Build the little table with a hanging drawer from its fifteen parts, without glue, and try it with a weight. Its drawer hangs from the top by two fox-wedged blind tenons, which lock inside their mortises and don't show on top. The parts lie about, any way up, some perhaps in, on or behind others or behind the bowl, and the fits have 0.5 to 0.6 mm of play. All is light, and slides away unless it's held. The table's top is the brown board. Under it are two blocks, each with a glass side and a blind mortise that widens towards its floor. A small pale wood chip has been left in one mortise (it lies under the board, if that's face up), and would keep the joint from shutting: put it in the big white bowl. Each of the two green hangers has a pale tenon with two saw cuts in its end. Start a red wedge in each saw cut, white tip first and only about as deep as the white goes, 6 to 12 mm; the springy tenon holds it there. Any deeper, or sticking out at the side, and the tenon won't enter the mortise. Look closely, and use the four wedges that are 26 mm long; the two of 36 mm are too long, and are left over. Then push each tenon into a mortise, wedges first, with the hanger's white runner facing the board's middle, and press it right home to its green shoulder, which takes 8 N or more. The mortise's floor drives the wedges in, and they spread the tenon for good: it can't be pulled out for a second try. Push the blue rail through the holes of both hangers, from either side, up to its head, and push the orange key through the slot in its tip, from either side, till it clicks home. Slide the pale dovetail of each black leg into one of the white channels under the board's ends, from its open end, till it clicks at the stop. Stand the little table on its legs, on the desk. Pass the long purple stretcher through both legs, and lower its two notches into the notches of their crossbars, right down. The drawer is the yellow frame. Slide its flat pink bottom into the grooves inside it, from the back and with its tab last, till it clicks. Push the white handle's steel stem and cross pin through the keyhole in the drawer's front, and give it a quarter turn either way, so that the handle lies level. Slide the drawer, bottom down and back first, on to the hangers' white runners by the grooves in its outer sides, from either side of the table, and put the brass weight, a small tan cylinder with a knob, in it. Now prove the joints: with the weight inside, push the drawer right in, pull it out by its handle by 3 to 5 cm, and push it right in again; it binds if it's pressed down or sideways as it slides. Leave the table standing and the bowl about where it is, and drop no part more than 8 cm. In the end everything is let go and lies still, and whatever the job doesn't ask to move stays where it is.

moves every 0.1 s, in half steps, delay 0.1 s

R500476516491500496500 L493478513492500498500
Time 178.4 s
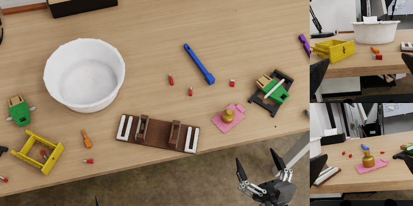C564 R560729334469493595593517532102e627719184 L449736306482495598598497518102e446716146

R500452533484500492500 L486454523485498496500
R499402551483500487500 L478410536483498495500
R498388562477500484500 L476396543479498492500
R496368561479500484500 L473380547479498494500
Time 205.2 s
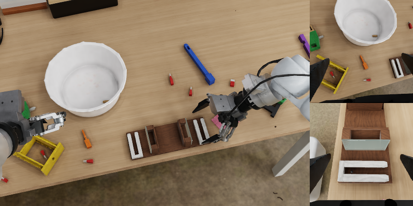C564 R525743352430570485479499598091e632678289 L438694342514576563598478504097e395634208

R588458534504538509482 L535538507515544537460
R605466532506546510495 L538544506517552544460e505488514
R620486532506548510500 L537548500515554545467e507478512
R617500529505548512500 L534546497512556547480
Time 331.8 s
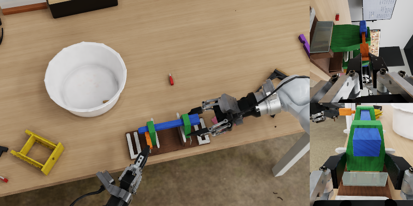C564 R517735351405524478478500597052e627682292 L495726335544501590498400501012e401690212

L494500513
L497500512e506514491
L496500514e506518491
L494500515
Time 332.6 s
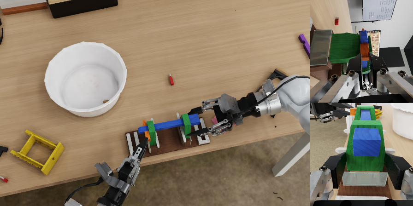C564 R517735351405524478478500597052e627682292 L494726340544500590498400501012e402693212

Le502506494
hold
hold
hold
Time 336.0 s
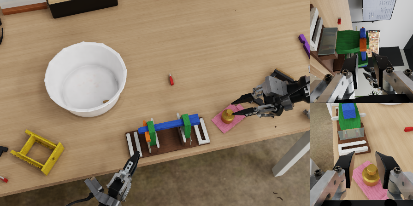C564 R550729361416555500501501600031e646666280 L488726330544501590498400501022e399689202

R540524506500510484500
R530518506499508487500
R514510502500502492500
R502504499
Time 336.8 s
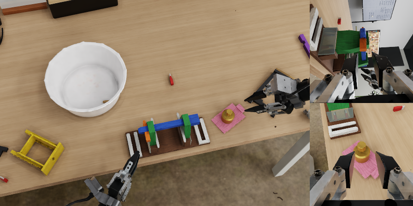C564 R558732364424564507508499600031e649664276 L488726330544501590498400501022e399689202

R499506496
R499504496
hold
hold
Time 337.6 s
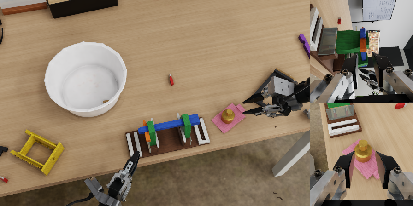C564 R556735364424564507508499600031e648665277 L488726330544501590498400501022e399689202

R464534497
R475520500
R484512500
R493506502
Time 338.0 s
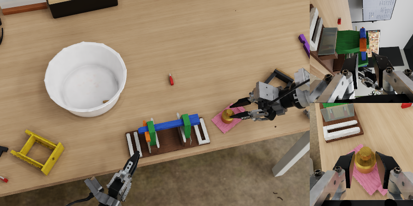C564 R549740364423564507508500600031e645667280 L488726330544501590498400501022e399689202

R496504501
R501502502500500500469
R501502502500500500469
R501502502500500500481
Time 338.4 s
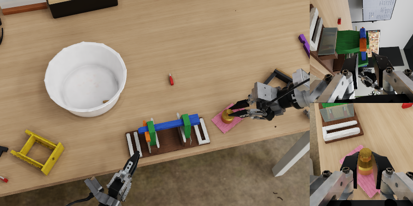C564 R549740364423564506508500600018e645668280 L488726330544501590498400501022e399689202

R500500500500500500484
R500500500500500500484
R500500500500500500484
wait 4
R499474502
R499448504
R490450547504508501490
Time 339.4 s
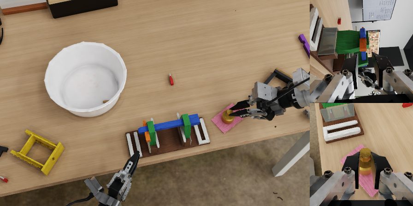C564 R549740363424565506508501600016e644667281 L488726330544501590498400501022e399689202

R480464592505516503490
R474486607503518505490
R479494610501520504490
R485498597501518502490
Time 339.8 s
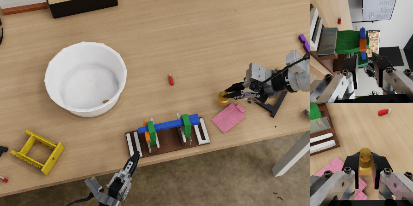C564 R545737379424564513518501598016e638668287 L488726330544501590498400501022e399689202

R488500584501516502490e452524533
R493502558501510502490e465524522
R494510538501508504490
R499518518
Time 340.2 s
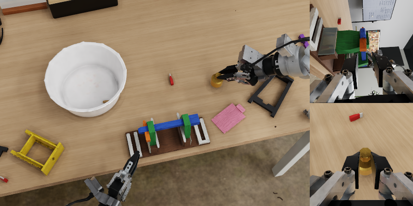C564 R543739393425563521527500596016e629672294 L488726330544501590498400501022e399689202

R498520508
R497508503
hold
hold
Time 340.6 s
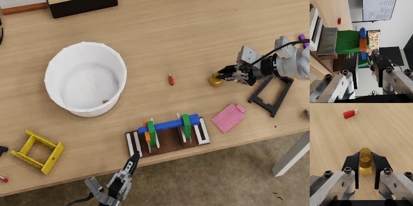C564 R543742395425562522528500596016e627674294 L488726330544501590498400501022e399689202

hold
R498500499500500500514
R498500499500500500514
R499500498500498500512
hold
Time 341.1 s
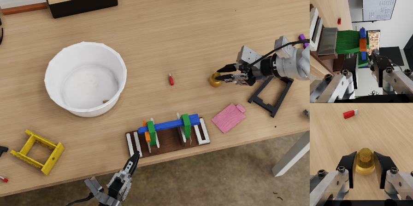C564 R542742395425562522528500596027e627674294 L488726330544501590498400501022e399689202

hold
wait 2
R522482495
R542464490
R547456494
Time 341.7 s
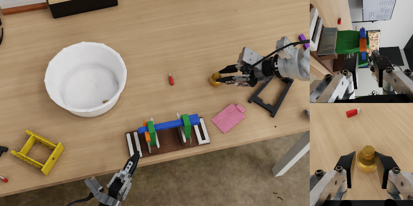C564 R545741394425563521528501596029e629674294 L488726330544501590498400501022e399689202

R532454496
R513470497
R504482501
R498488501
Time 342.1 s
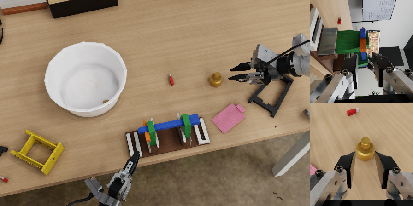C564 R551736392425563521528501596029e633671291 L488726330544501590498400501022e399689202

R499488504
R501490504
R501490504
R499492502
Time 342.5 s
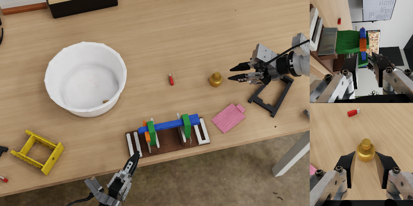C564 R551736392425563521528501596029e633671291 L488726330544501590498400501022e399689202

R501494502
hold
hold
hold
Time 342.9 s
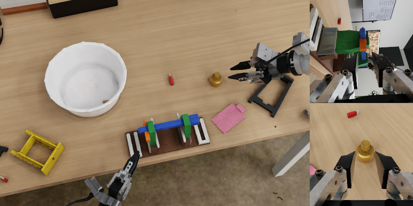C564 R551735393425562521528500596029e634671290 L488726330544501590498400501022e399689202

hold
R509502498502514501500
R520506495504528501500
R526516478503538503500
R525524469503544503500
R524522463503544503500
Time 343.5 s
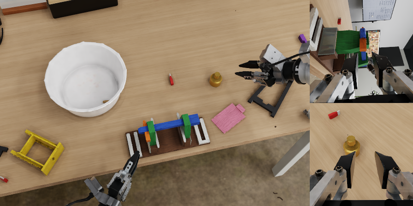C564 R558734395433560543552496586029e643671281 L488726330544501590498400501022e399689202

R520522462503544503500
R524522465503546503500
R524524465503546503500
R523522467503546503500
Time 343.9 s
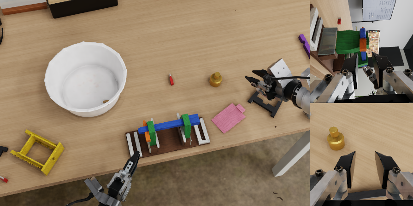C564 R566736393453556568579494560029e652671269 L488726330544501590498400501023e399689202

R523524467503546503500
R525522469503546505500e499534489
R527524470503548505500e490544499
R524522473503548505500
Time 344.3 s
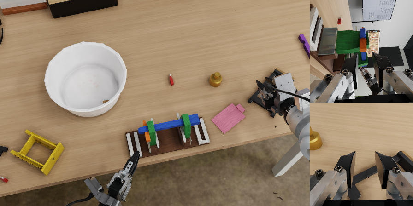C564 R576737390481551584596493526029e653675266 L488726330544501590498400501023e399689202

R522524473503546505500
R527522476503548503500
R528526474503548503500
R525524476503546505500
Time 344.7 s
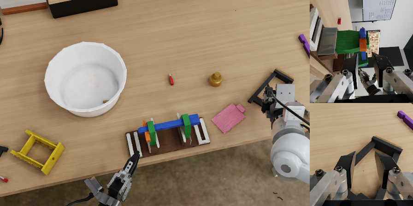C564 R584739386512547587599495488029e647684271 L488726330544501590498400501023e399689202

R530524479503546503500
R529520485504542501500e451558520
R524524486501534502500e455552515
R522522487501526502500
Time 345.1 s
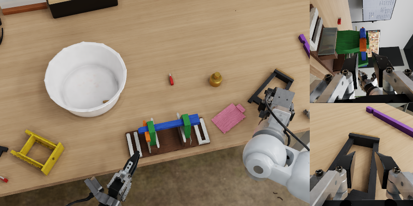C564 R590740383539544581591498458029e637696276 L488726330544501590498400501023e399689202

R518518488500520500500
R507516489498512501500
R513532483494510507500e480554466
R513520489e504504493
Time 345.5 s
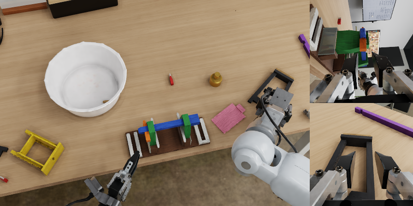C564 R592741383547543577585500448029e629710272 L488726330544501590498400501023e399689202

R504512493
R504510493e506494500
R502512492e506494500
R502512492e506494500
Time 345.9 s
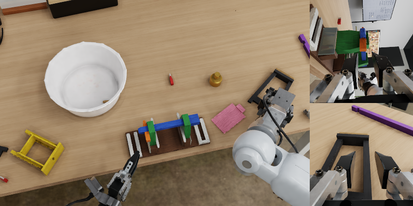C564 R593742382548543576585500447029e629711271 L488726330544501590498400501023e399689202

R501508496e506494502
R501504498e505492503
hold
hold
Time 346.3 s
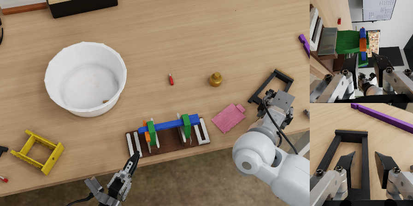C564 R593743382548544576585500447029e629711271 L488726330544501590498400501023e399689202

hold
R512512518
R523522537
R532524542
R529516541
R517504529e491512496
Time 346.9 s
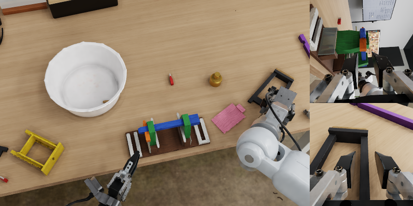C564 R597748387548544576585499447029e629711271 L488726330544501590498400501023e399689202

R509498521e489516493
R500506508
R502508501
R498504499500498500470
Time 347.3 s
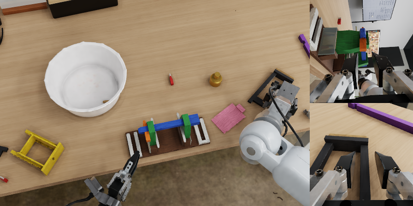C564 R599748391548544576585500447029e627712271 L488726330544501590498400501023e399689202

R498502499500498500470
R500500500500498500482
R498500499500498500490
R500500500500500500490
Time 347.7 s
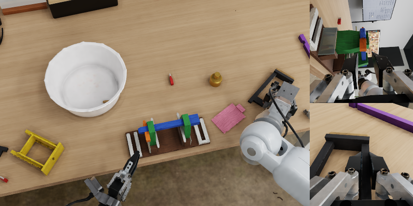C564 R599749391547544576585500447011e627712271 L488726330544501590498400501023e399689202

R500500500500500500489
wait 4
R498470501501498498490 L496490499503508513540
R496438501501496496490 L492478498508516525540
R484416504506482479490 L485464502513524538536
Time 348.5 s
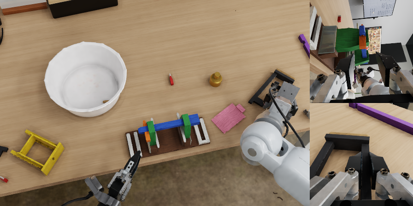C564 R599746390547544576586498448011e629712270 L489725330548502588505400500043e398687202

R469410506510466463490e532480490 L488462505512528547517
R461432498510460455490e539480479 L488458515516528550507
R463450490510460455490 L495460519518530550500
R464464488512460456490 L500462525520530549500
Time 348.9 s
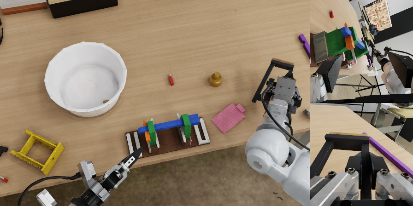C564 R594729391538526589592476468011e635707268 L489718330564513575536408486069e395677202

R466466489516460457490 L503464528522532549500
R466478487515460458490 L513468530523532547500
R467480485515462460490 L516470535525532546500e509502554
R467486483515462460490e540458473 L522476535526536544500e512502565
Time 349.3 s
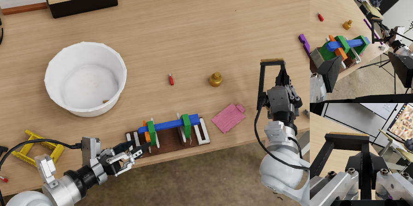C564 R586721390515506599586450490011e646697264 L493713334574528561559430460069e395674210

R465486484515462460490 L524478535524536542500
R470494482515464458490 L525484538524536542500
R470496482518464457490 L528490536522536541500
R473494487520464456490 L526496536518536542500
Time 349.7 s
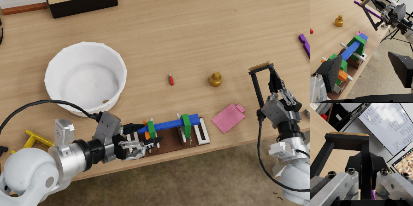C564 R576718385485494599567426505011e653688260 L500710339578544545561460432069e399671225

R474488489522466456490 L528498534515536543500e532430597
R475492491522468456490 L528500536512534542500e542414600
R473494491522468454490 L526504534507534543500
R475496491525468453490 L526522534505530543500
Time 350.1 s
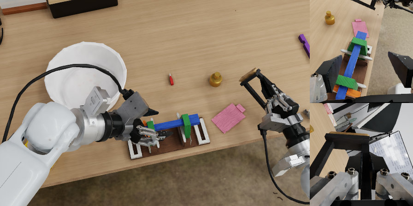C564 R568718381456489589537407507011e656681258 L507711344572564529548485414069e407660245

R475498493526468455490 L529536532503528542500
R474500495528470456490 L527552524499526535500e577432576
R474500495530470456490 L523556521501522529500e576442566
R472502495530468458490 L506554516500516525500
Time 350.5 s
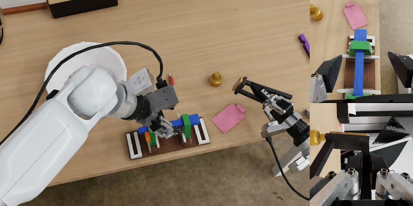C564 R560720376432492572504400493011e656678259 L515719348557580516530498405069e421648262

R470504494530468458490e490508516 L508542510500512516500
R468502496531466461490e486510521 L501520511500506508500
R468500496533466463490 L498506506e514476508
R466502497533466463490 L494500507e510472503
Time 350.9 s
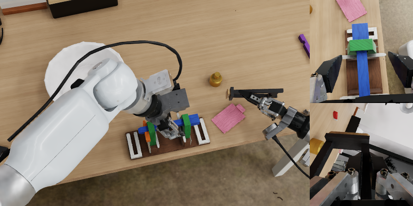C564 R552724372414503551478408468011e654679263 L517726349550586511523500403069e429644268

R461498498531466463490 L491500504
R461498498530464464490 L493500502
R461496498532464465490
R466498503533466463490 Le508478500
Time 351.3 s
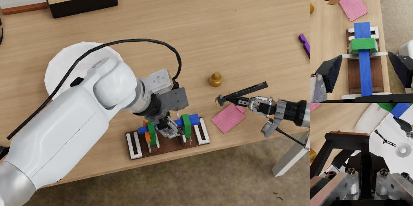C564 R544728368406521528466426442011e650679271 L517726350550586512523500403069e430641269

R467496501533464463490 Le510472501
R467496506533464463490 L495502503
R467498508533464463490
R469498508534464464490
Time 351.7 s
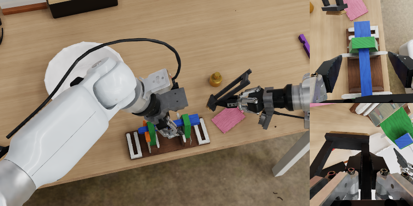C564 R538732366411544509468452418011e643675280 L516726350549586512523500403069e431638269

R470500511534464464490
R472506511534462464490 Le512474501
R472508511534460466490 Le512472501
R473514509531460467490 L496500501
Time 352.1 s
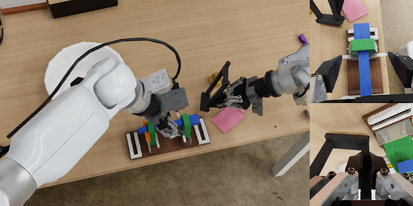C564 R533736367425566499485482403011e634670290 L517726350550586512523500403069e432636269

R475518510531460467490
R478516506527464470490
R482514506521468475490
R488510507517476482490
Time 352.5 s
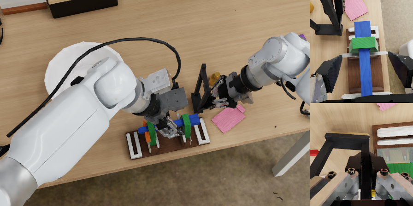C564 R528742367443582495511502401011e624664298 L516726350549586512523500403069e433635269

R490506506512482485490 Le510480501
R497498505506490491490 Le510482501
R494490507 L496502501
R502490509
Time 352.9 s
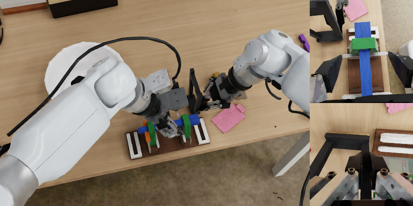C564 R527745367451587495523507403011e618662301 L517726350549586512523500403069e434633269

R500490506
R498490506
R498490506
R499492504
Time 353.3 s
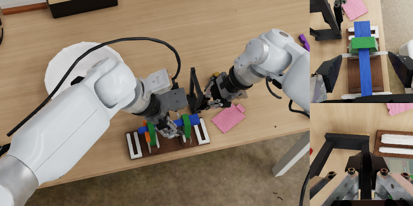C564 R527744367451587495523508403011e618662301 L516727350550586512523500403069e434633269

R499496502
hold
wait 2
L512518503
L521538508
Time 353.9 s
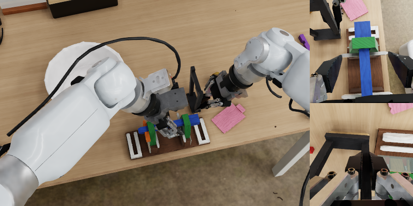C564 R527743368451587496523508403011e618661302 L517727351549586512523501403069e434633269

L526548503
L522542504
L512528501
L506516500
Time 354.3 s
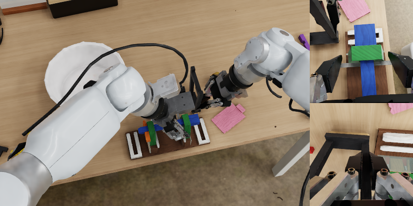C564 R527743368451587496523508403011e618661302 L521734352550586512523500403069e437637272

L502508501
L502504499
L502504499500502500460
L501502498500502500460
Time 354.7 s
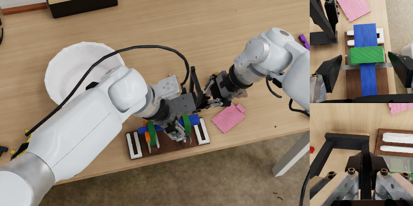C564 R527743368451587496523508403011e618661302 L522736352550586512523501403064e438638273

L501504498499500502460
L499504498499500502460
L499502498500500500460
L499502498500500500460
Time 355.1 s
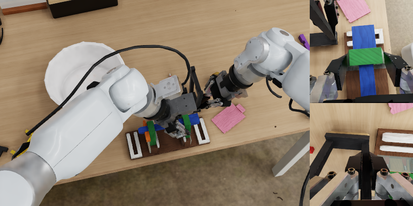C564 R527743368451587496523508403011e619661301 L522736352549586512523501403052e438638273

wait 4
R500498494501500502490
R501498488
R503500480
R501500480
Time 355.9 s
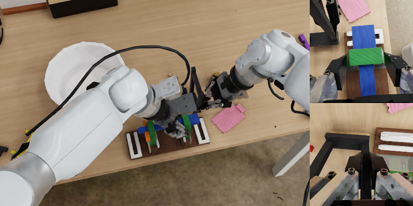C564 R527743367451587496523509403011e620661301 L522736352549586512523501403052e438638273

R502500486
R503500488
R504500486
R503500488
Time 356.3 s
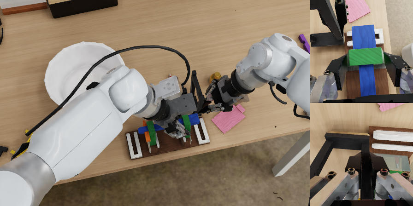C564 R527743364451587496523509403011e622661300 L522736352549586512523501403052e438638273

R503500488e510488494
R504502486e512488493
R505502489
R503500495
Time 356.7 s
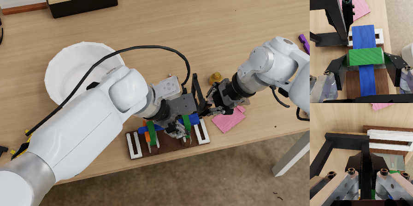C564 R528743362450587496523509403011e624660299 L522736352549586512523501403052e438638273

hold
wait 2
R506500485
R508500471
R508500463
